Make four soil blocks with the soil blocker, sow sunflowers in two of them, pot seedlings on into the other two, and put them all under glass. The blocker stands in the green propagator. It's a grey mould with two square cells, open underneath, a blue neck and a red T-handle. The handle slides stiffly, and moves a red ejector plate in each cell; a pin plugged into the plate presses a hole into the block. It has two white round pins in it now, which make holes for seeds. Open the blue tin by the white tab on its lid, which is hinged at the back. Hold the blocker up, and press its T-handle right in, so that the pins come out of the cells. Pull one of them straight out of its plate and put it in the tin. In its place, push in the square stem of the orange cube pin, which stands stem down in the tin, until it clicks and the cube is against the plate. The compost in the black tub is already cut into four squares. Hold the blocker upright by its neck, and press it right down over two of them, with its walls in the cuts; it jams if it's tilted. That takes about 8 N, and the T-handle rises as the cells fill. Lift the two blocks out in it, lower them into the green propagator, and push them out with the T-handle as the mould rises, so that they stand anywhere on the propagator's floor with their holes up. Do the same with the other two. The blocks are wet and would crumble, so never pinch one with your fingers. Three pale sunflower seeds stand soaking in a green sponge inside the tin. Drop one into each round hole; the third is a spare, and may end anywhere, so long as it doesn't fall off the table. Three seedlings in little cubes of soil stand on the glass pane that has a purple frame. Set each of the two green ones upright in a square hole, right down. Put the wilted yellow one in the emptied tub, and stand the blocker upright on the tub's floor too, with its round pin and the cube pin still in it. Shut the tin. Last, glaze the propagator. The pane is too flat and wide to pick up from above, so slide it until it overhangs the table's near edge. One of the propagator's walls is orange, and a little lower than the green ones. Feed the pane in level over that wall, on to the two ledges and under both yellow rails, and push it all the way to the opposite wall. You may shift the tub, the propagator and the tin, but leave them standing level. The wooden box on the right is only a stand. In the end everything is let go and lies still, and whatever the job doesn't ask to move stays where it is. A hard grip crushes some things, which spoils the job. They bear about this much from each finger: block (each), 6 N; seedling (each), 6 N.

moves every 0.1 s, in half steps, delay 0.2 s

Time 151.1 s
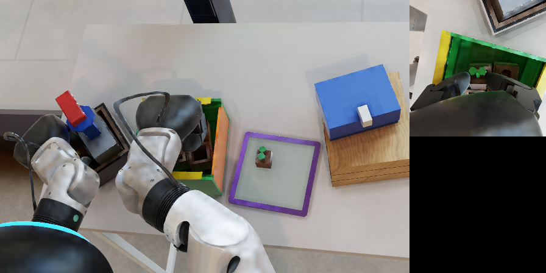C561 R440697344481597487485510598021e470652294 L400705347524596512448502585021e406667289

R531438476495476509500
R539454462492462517500
R555470456491458519500
R537470447489450524500
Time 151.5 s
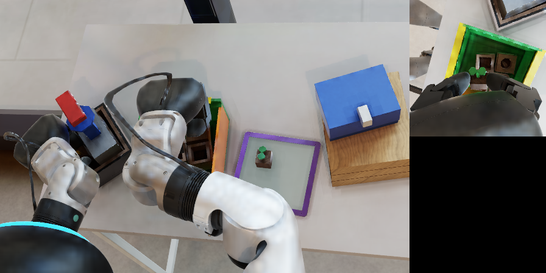C561 R446687342481597484478512597021e481650297 L400705347524596512448502585021e406667289

R546484453489454524500
R549494457489454524500
R541504458491450525500
R546508464494454527500
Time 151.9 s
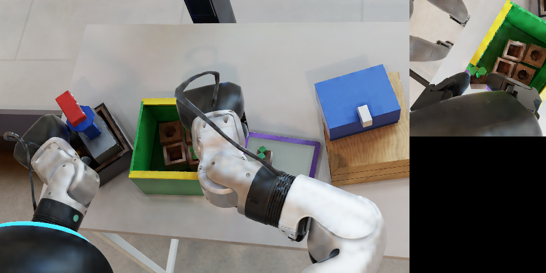C561 R459686334477593470454517587021e503651293 L400705347524596512448502585021e406667289

R523500479497468521500
R530502482496470519500
R540508480494470519500
R540506482496476517500
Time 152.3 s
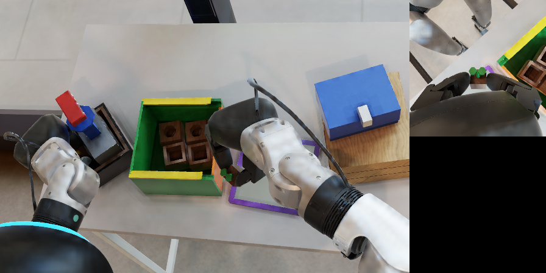C561 R467690328476588459435516574021e513651286 L400705347524596512448502585021e406667289

R525512491498482514500
R516520496500488512500
R516526498499492510500
R514520498499496506500
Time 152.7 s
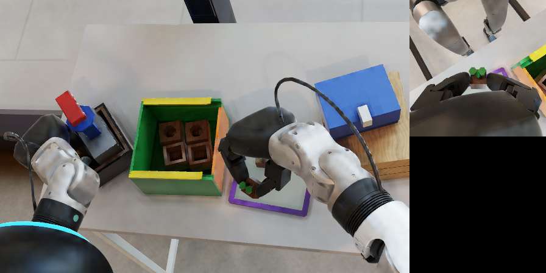C561 R473694324477585452423513562021e516651283 L400705347524596512448502585021e406667289

R508514503
R503512504
R501512504
R501512506
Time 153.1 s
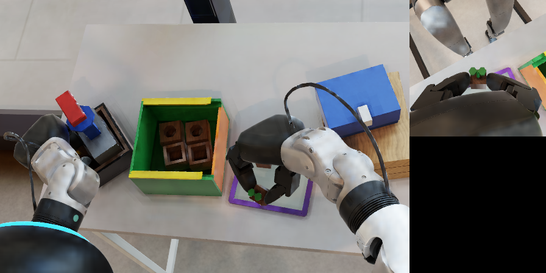C561 R475698323476583450420512559021e515652283 L400705347524596512448502585021e406667289

R503512506
R503512506
R503508506
R501502506
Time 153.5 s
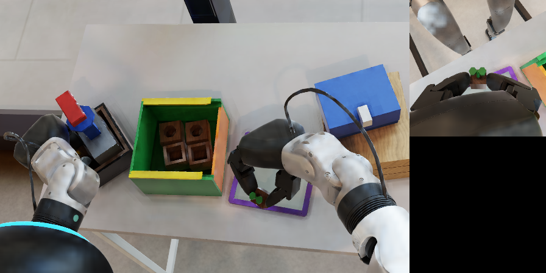C561 R475701323476583450420513559021e514654283 L400705347524596512448502585021e406667289

R501498506
R501496504
R501494504
R501494506
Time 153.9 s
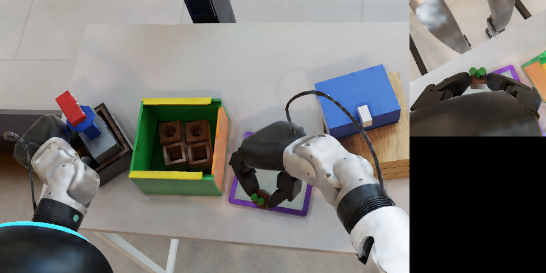C561 R475703323477583450420513559021e514654283 L400705347524596512448502585021e406667289

R501494506
R501494506
R501494504
hold
hold
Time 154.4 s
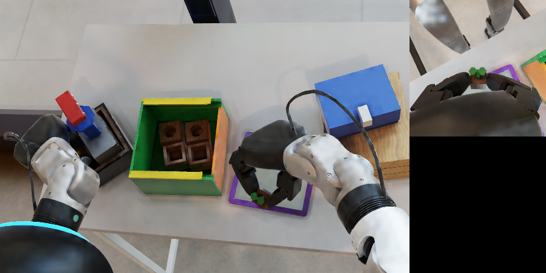C561 R475702324476584451420512559021e514654283 L400705347524596512448502585021e406667289

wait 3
R498508498
R497516496
R498516498
R502518498
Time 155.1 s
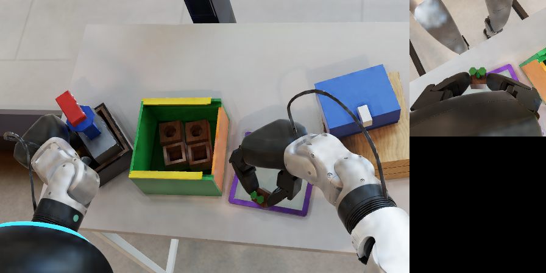C561 R475702324474583451421511560021e514655283 L400705347524596512448502585021e406667289

R500518498
R500516498
R502512500
R506510503
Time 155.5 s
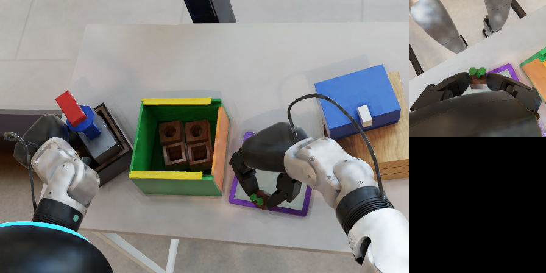C561 R474705324474583451421510560021e512656284 L400705347524596512448502585021e406667289

R507510505
R507508507
R507508505
R504506501
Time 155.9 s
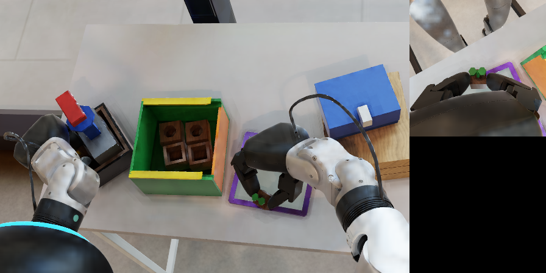C561 R475706325473583451421510560021e511656284 L400705347524596512448502585021e406667289

R502506500
R502504500
R502504500
R502504500
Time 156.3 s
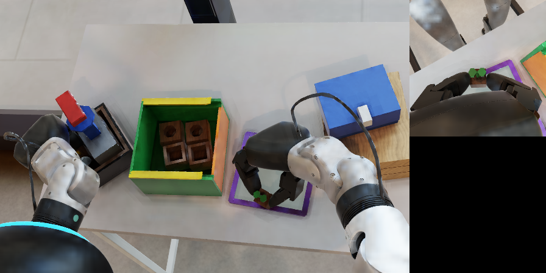C561 R475706325473583451421510560021e511656285 L400705347524596512448502585021e406667289

hold
hold
hold
hold
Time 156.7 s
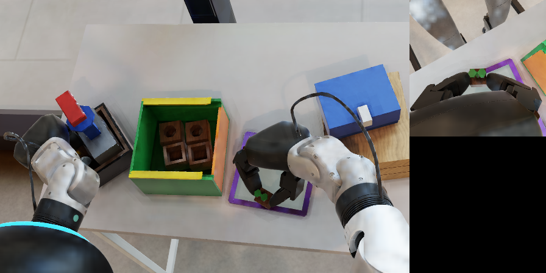C561 R475706325474583451421510560021e511656285 L400705347524596512448502585021e406667289

hold
R500500498500500500517 L500500502500500500513
R500500498500500500517 L500500502500500500513
R498500500500500500511 L500500500500500500508
R498496502500500502508 L500498502502500500507
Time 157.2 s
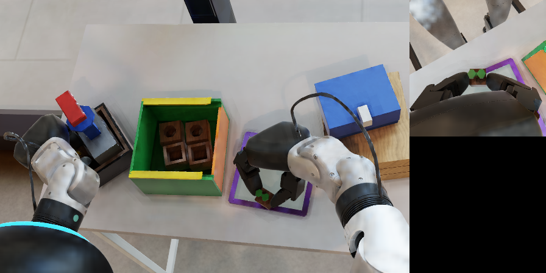C561 R476707325475584451421511560023e511656285 L400705347524596512448502585022e406667289

R498498502500500502507 L500498502502500500506
R498498502500500502506 L500500502500500500505
R498496502500502502505
R498496502500500502505
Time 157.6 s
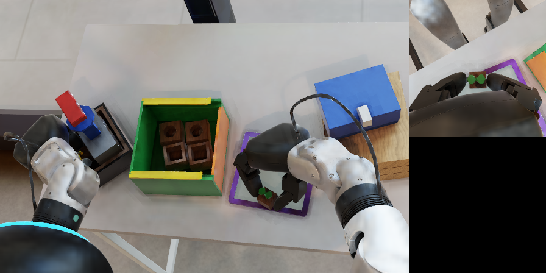C561 R476707325476583451420512559028e511656285 L400705347523596512448502585025e406667289

R498496502502500502505
R500500500500500500505
R500500502500500500505 L502480502
R500500500500500500505 L502462500
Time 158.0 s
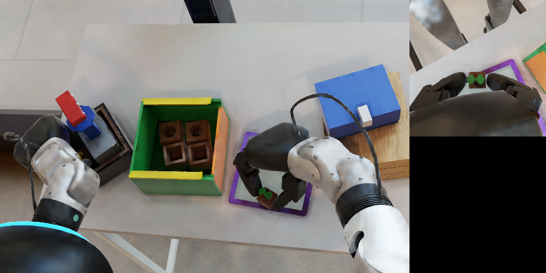C561 R475707325475583451420511560028e511656285 L400706347523597512448502585025e406667289

R500500500512500496505 L494442499
R498500498521498493505 L486436498
R500502498521498491500 L486448498
R494500499517498494500 L492460497
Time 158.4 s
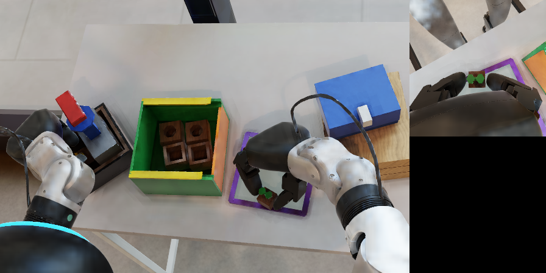C561 R476707325475585454421510560028e511656284 L399699347524596511448503585025e403665289

R498502498513498494500 L487464496
R499504496511498494500 L485468496
R500504498509498495500 L488472498
R499504496507498495500 L490478497
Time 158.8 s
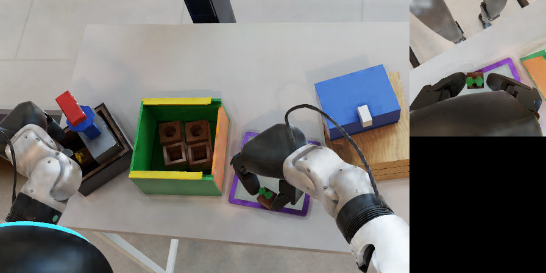C561 R475706325478590462421506561029e514656282 L397692346524596511448503586025e398663290

R501504496505500495500 L490480499
R501504496506500497500 L488480500
R501504496 L488480500e497502494
R501504496504498497500 L490482499e499504494
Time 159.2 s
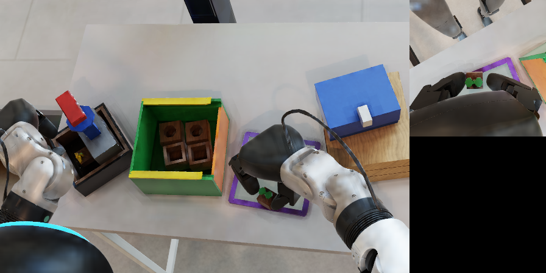C561 R475706325480592466420505560029e514656281 L396690346524596511449503586025e396662290

R501504496515498492500 L488488500
R499504496525498489500 L488494498
R497502496521498491500 L490498497
R496500499512498496500 L492500497
